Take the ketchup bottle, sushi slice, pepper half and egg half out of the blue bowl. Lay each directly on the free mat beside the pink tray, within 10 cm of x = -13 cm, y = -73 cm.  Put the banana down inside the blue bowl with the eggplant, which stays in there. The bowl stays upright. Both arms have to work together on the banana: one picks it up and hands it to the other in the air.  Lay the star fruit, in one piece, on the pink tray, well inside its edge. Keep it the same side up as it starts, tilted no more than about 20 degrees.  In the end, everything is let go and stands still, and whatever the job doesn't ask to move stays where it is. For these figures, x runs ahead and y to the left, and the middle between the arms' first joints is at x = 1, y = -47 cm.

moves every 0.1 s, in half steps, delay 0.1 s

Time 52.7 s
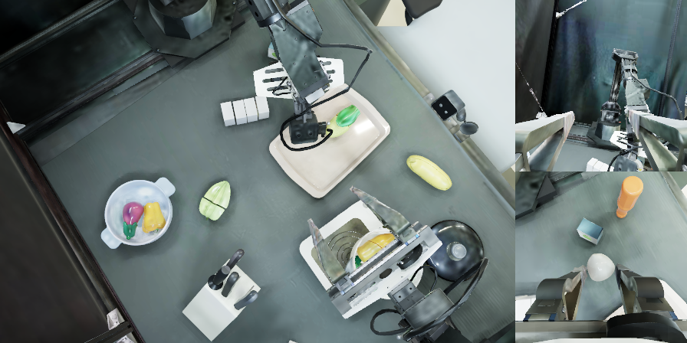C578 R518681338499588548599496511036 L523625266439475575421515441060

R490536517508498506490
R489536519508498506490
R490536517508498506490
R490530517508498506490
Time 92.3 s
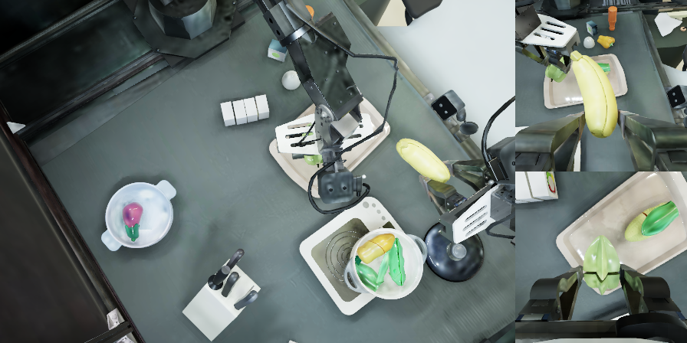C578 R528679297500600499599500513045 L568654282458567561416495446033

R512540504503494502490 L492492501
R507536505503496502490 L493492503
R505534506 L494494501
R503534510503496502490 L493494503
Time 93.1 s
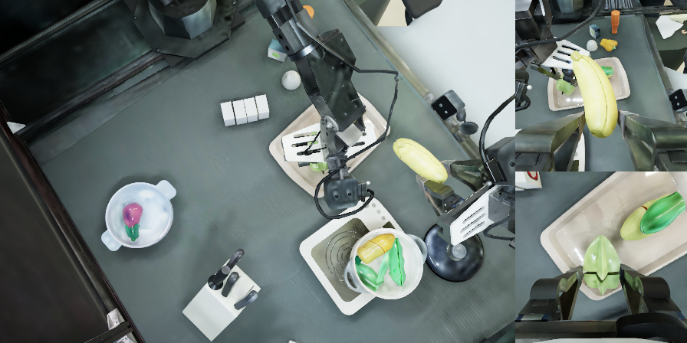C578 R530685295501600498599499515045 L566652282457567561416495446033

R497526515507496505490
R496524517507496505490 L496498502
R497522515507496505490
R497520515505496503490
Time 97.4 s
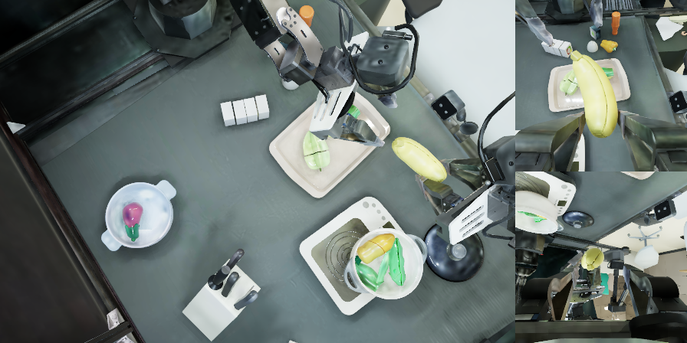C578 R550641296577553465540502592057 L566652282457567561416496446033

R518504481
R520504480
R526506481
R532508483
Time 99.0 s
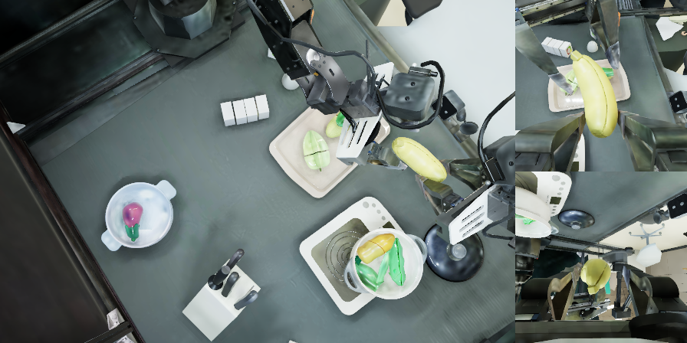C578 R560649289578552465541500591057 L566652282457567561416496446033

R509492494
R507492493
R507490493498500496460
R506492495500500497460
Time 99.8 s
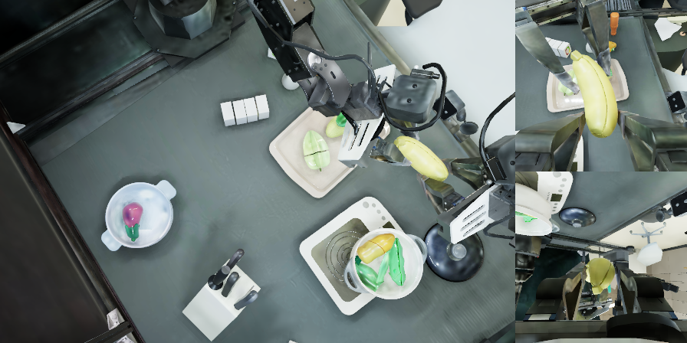C578 R561648288578551464541501591036 L567651283458567561416497446033

R503496502
R503496502
R503496502
R503496502
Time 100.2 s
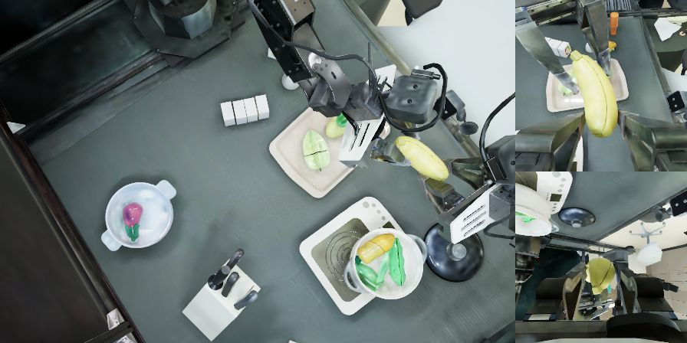C578 R561648288578551464541500591036 L567651283458567561416497446033

R503496502
R502496501
R502496501
R502496501
R502496501
R503496502
R503498502
R503496500
R502496501
hold
R503498502
R503496500
R503496502
R503498502
R503498502 L497502498500500503523
R503496500 L497500498500500503523
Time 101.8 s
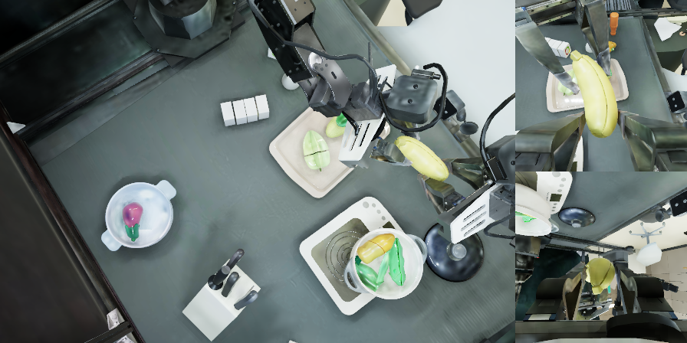C578 R561648288578551465541500591036 L566651283458566562416496446035

L498504499500500500517
R495502497 L506504499
R492504497 L506504499
R495502497 L507504500
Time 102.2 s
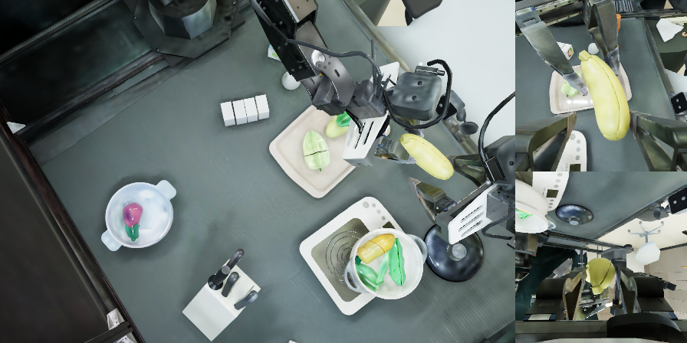C578 R562647288579551465540501592036 L565651282456566561416495446055

R494506498 L507502500
R495504497 L518478486
R494504498 L528454468
R494504498 L529452469
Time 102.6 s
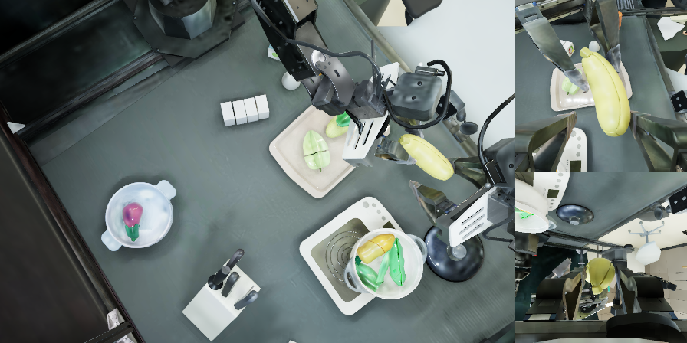C578 R562647288579551465541501591036 L566650281457567561416495445055

R477506505504506501490 L530446465
R457506511507512500490 L535444461
R444498514510516500490 L540436457
R454494506506514499490 L531452473
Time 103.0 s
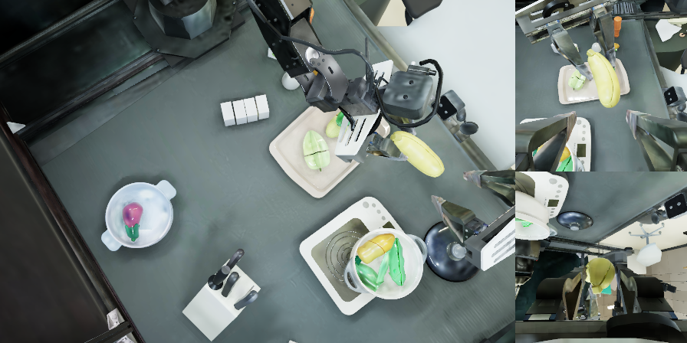C578 R559649290577553465543498590036 L570642273456567560417495445055

R443500494507516500490 L530446475
R428506488512518501490 L532440469
R413508484514522500490 L537432465
R410512482513524502490 L533442472
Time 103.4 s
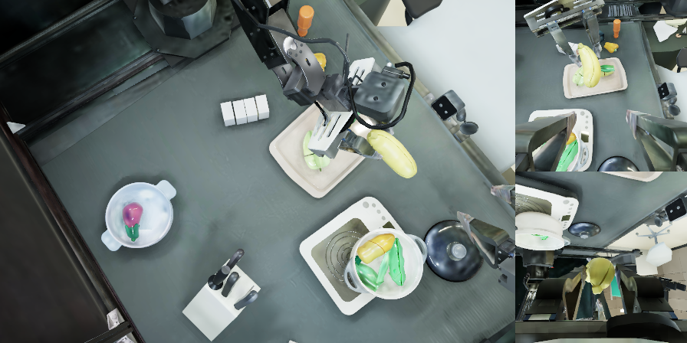C578 R549650290574555461551493586036 L575633267456567560417495444055

R411514483513524502490 L525452479
R414514483513522502490 L522462483
R412514482514522500490 L515474493
R411514480514522500490 L512484501
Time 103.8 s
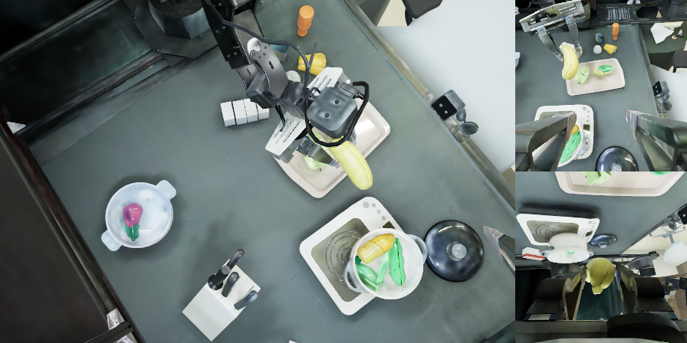C578 R534652287568559456562486577036 L578627262456567560417495445055

R412514482513522502490 L507488505
R411516483513522502490 L508490506
R413518484513522502490 L508490506
R414516483514522500490 L505490506
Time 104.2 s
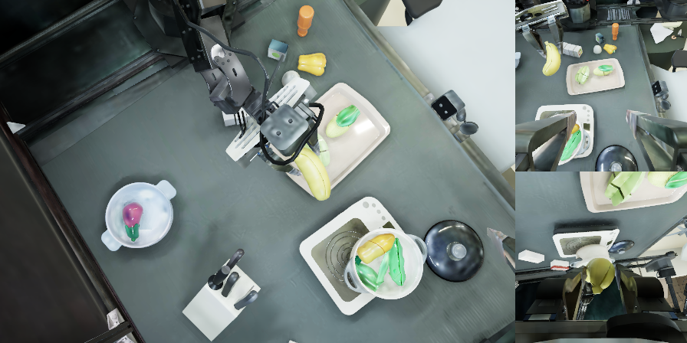C578 R520655284561564454571481568036 L579626262456567560417495445055

R413518484516524502490 L505492503
R411518483516524502490 L505494503
R413518484515522503490 L503498502
R413518484515522503490
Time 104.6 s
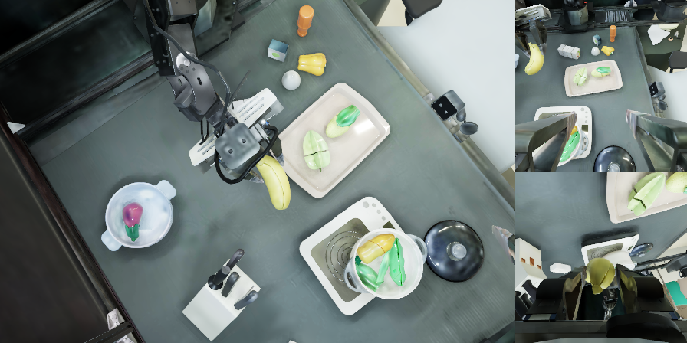C578 R505658281555569452579476556036 L579625262457566561416496446055

R412518482514524500490
R415516478514524500490
R413518477514524500490
R413518477515522503490
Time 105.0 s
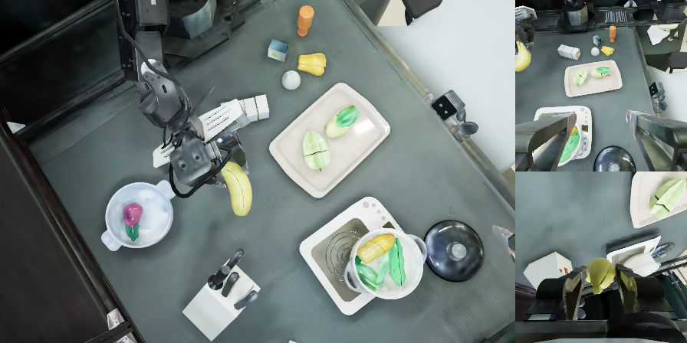C578 R491660279548574452586472542036 L579625262457566561416496446055

R413516477515522503490
R412516479514522500490
R412518479514522500490
R410518478514524500490
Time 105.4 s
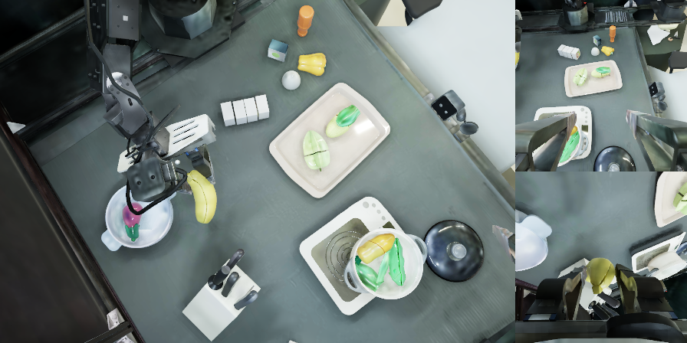C578 R477663276541578453591470528036 L579625262457566561416495446055

R443512484509516501490
R449510486509514501490
R450510487509512501490
R446510486509514501490
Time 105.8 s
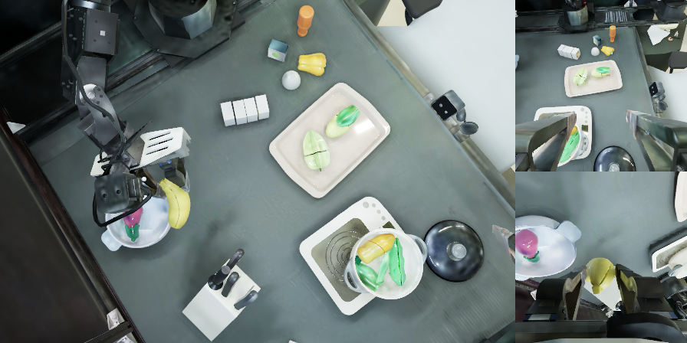C578 R467665274536582455593469518036 L579625263457566561416495446055

R448508487506514502490
R457506489504512501490
R470504491504508501490
R474504491504508501490
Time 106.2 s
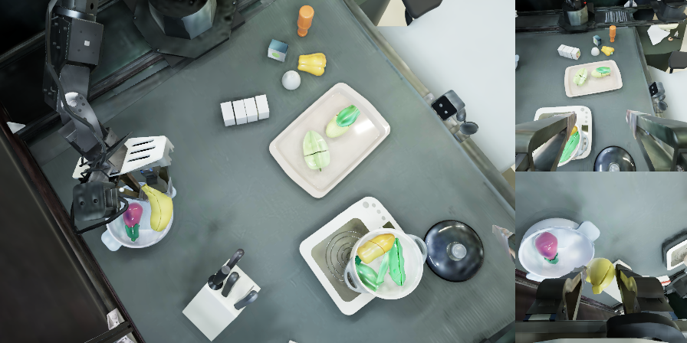C578 R460667273533584456594469511036 L579625263457566561416495446055

R477504491503506500490
R474504491502506501490
R473504493502508501490
R474502491503508500490
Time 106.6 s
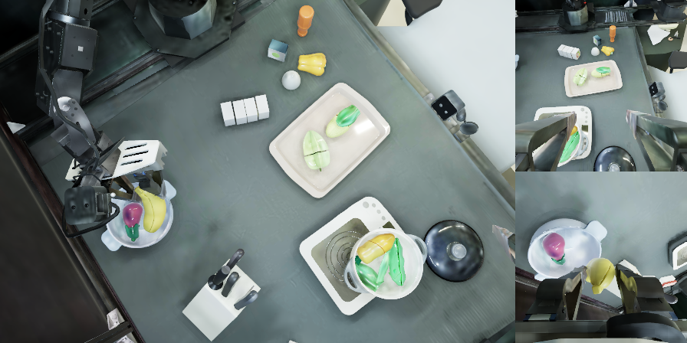C578 R457667272531585457595469508036 L579625263457566561416495446055

R476502493503506500490
R480502493
R486502495
R491502496
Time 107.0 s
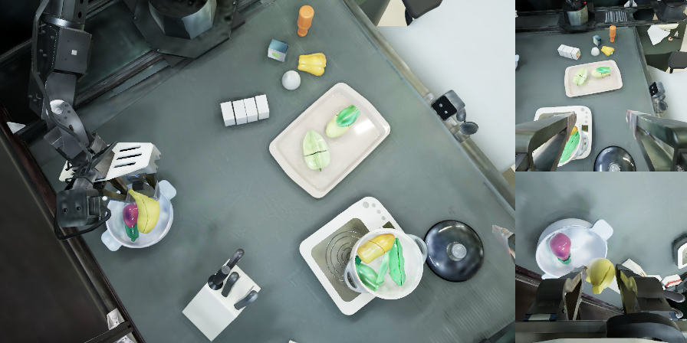C578 R455668272531585458595469506036 L579625263457566561416495446055

R491500496
R489500495
R491500496
R492502497
R495502497
hold
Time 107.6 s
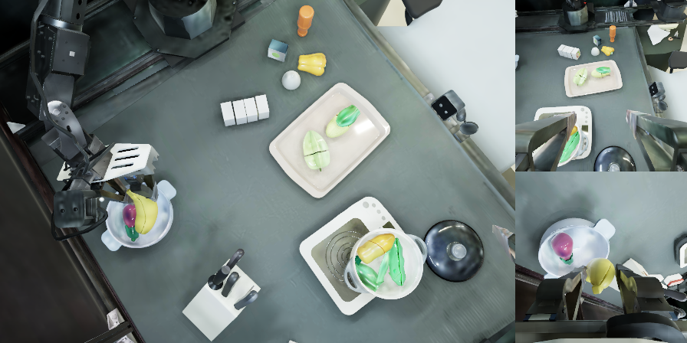C578 R454668271530585458595469505036 L579625263457566561416495446055

hold
hold
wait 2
R496522502500504500490
R493542503500508500490
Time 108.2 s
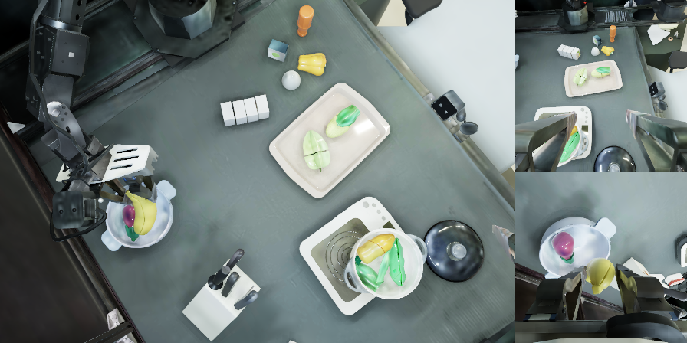C578 R453668271530585457595469504036 L579625263457566561416495446055

R495558507500506500490
R499562509
R503552507
R503544510
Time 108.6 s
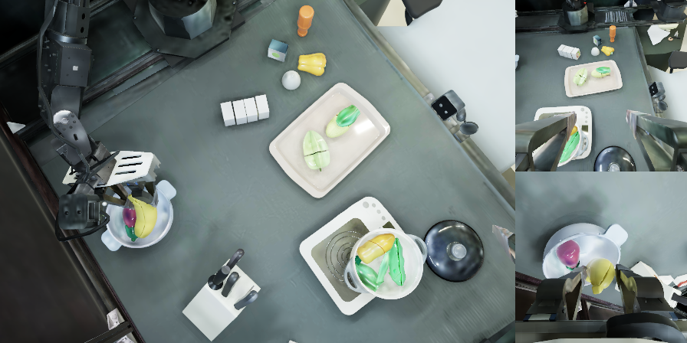C578 R452676270528585455595469501036 L579625263457566561416495446055

R503534510
R504524508
R505516511
R505512511
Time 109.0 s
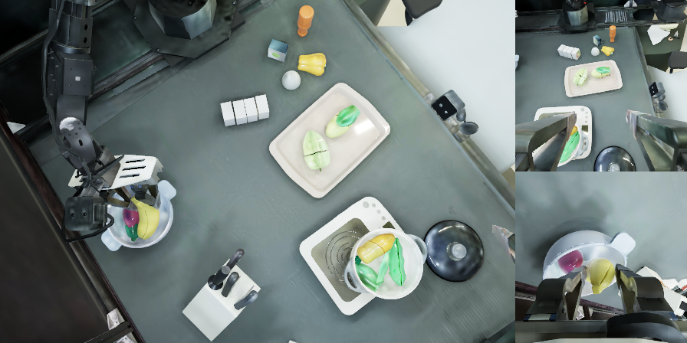C578 R452680270528585455595469501036 L579625263457566561416495446055

R505510511
R505508511
R506508509503498500514
R503508510503498500510
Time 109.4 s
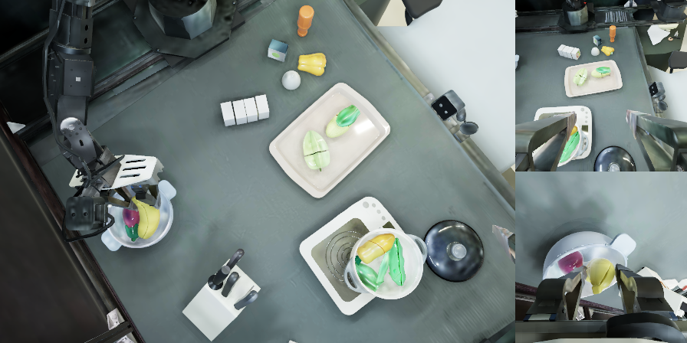C578 R452681270528585455595469501037 L579625263457566561416495446055

R504506508503498500507
R504504505
R502504504
hold
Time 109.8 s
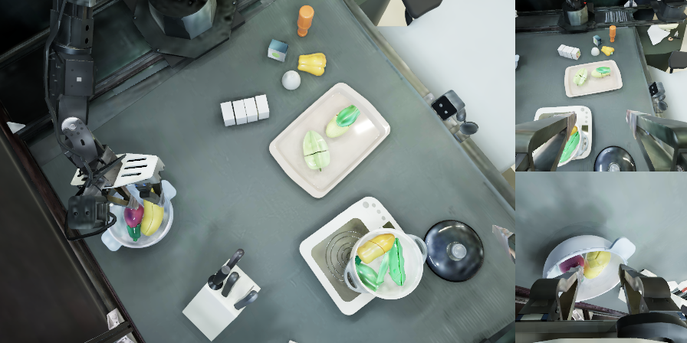C578 R452681271529585456595469501045 L579625263457566561416495446055

R496476509500500500510
R491452516500500500510
R485420521499502502506
R479400522
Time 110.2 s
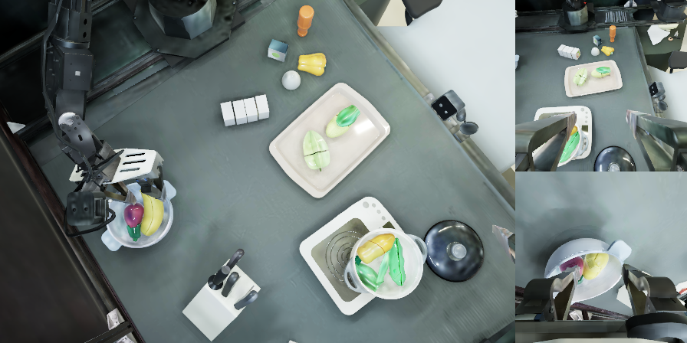C578 R452678274529586458595468501054 L579625263457566561416495446055

R481390533
R482388546493500503500
R489398556493500503500
R495410563
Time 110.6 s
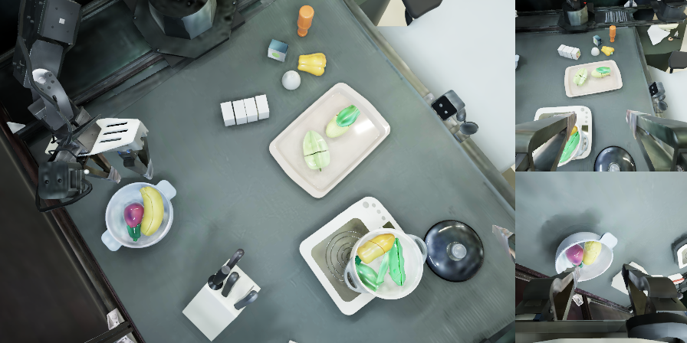C578 R450662282529586458595469501054 L579625263457566561416495446055

R500436554
R501454543
R499474522
R499486509
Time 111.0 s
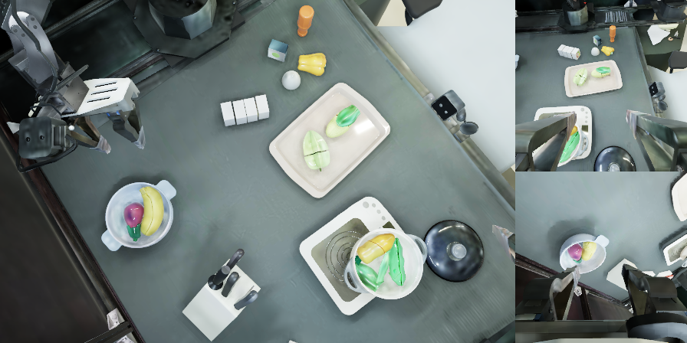C578 R449652290528586457595469502054 L579625263457566561416495446055

R499492502
R498494499
R498494499
R498496499
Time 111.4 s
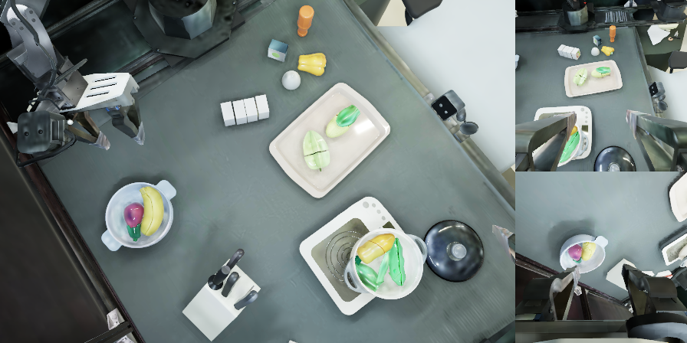C578 R449651291528586457595469502054 L579625263457566561416495446055

R498496499
hold
hold
hold
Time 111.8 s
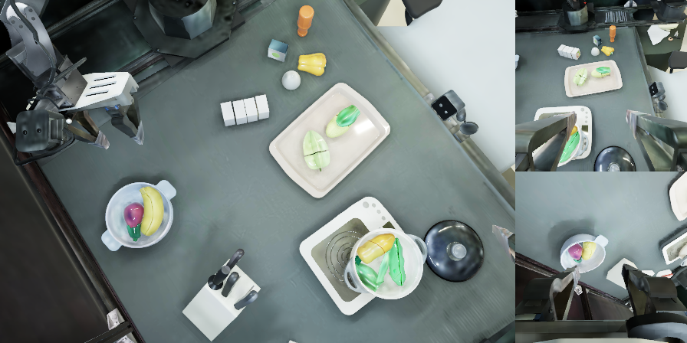C578 R449651291528585456595469501054 L579625263457566561416495446055

hold
hold
hold
hold
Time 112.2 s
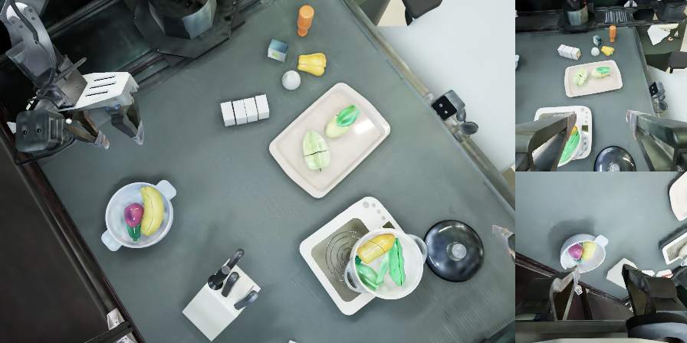C578 R449651291528585456595469501054 L579625263457566561416495446055

hold
hold
hold
hold
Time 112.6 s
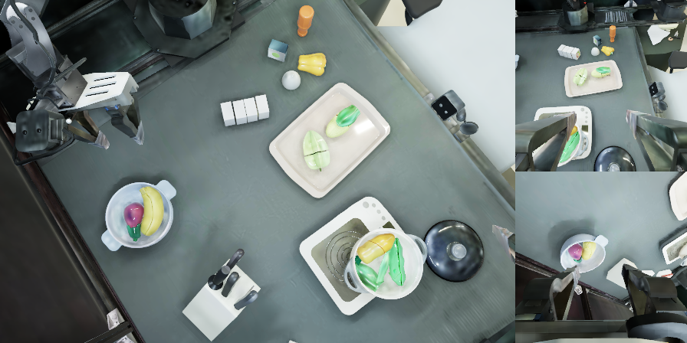C578 R449651291528585456595469501054 L579625263457566561416495446055

hold
hold
hold
hold
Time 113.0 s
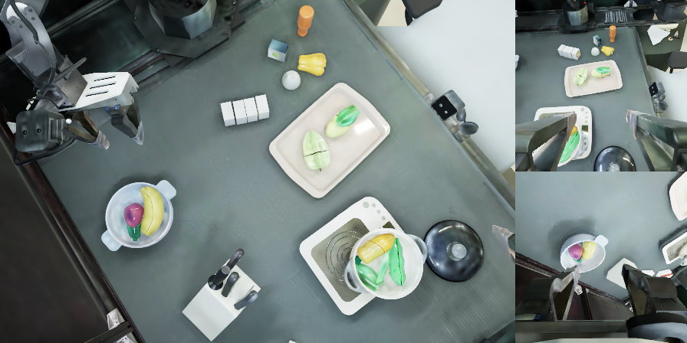C578 R449651291528585456595469501054 L579625263457566561416495446055

done
